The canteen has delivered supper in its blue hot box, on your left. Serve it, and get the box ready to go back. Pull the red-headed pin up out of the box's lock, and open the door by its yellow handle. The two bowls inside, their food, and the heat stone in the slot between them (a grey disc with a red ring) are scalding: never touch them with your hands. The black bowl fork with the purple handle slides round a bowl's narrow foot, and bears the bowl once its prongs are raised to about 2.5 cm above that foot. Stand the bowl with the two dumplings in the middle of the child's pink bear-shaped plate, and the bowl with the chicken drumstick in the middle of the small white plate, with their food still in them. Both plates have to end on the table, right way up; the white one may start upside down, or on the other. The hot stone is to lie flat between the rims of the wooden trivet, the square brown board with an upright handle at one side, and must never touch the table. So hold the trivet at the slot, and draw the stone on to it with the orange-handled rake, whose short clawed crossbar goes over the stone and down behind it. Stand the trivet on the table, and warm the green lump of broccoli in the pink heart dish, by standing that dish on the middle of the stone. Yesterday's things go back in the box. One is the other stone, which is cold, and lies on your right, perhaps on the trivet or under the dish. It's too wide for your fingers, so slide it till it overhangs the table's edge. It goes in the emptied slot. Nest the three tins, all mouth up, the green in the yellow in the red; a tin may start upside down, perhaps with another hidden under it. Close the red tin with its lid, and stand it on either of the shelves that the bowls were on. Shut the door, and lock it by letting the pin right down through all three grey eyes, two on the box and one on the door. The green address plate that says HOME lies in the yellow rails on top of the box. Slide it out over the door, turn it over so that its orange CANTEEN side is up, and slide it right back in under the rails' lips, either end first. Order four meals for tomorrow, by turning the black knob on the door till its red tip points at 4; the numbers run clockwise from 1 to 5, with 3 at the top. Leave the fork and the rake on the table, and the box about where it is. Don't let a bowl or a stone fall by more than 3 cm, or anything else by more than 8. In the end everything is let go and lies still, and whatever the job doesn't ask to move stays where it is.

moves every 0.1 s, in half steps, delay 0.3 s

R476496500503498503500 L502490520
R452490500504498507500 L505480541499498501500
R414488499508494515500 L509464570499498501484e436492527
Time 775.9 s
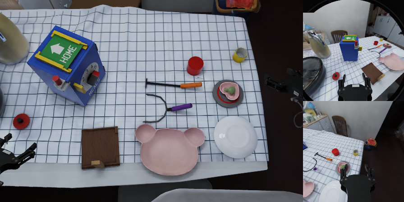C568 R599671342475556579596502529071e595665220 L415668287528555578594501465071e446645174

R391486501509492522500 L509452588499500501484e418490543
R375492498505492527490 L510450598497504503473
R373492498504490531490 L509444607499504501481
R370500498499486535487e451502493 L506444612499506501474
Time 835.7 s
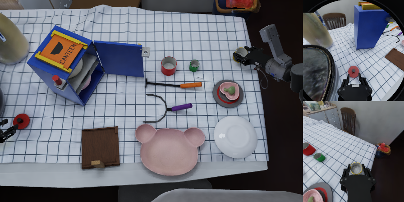C568 R587706385457556571585500552047e616641263 L384704309534570563588500453037e402622207

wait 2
R499476499
R499452499
R500444500
R499456499
R479476489
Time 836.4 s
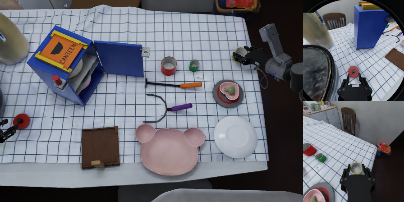C568 R587704385457557570585500552047e617641262 L384704309534570563588500453037e402622207

R461488484
R430494469
R412490461500496500500
R395484454
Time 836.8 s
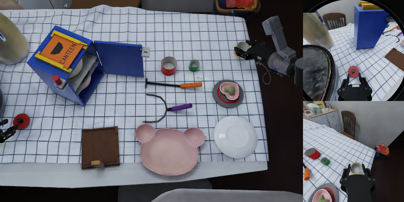C568 R584696384457556571586500552047e621640259 L384704309534570563588500453037e402622207

R389480454499498501500e477536475
R382478452e466542477
R382478452500500503500
R384482451
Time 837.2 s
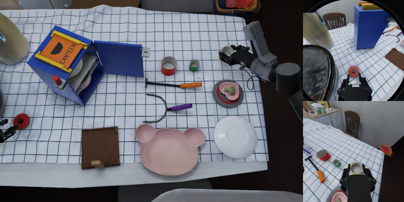C568 R567694377458557570585499552047e620644255 L384704309534570563588500453037e402622207

R383484449
R394492453
R405498459
R430502469
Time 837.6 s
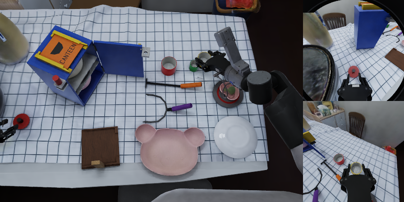C568 R547690369458557571586499551047e613651252 L384704309534570563588500453037e402622207

R446502476e465520491
R468504485e474514491
R475502490
R490500495
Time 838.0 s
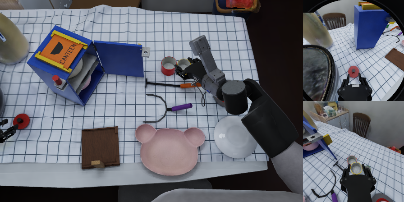C568 R528689361457557570585500552047e604656250 L384704309534570563588500453037e402622207

R495500497
hold
hold
hold
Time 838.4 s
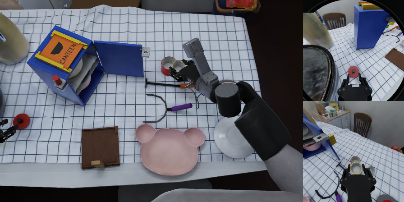C568 R524690360457557570585500552047e601658250 L384704309534570563588500453037e402622207

hold
R488502519
R475502541
R468498555
R468494558
R479502540
R487508522
